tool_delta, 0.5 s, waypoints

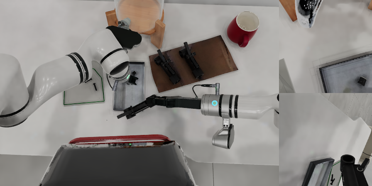R 44 681 188, -89 41 19, -45 -83 -33, 30. L -48 779 281, 4 98 17, 96 1 -29, 17. Camera 796, 0 96 29, 100 0 0

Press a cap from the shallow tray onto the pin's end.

R500500500500500500470 L499502501500500500483
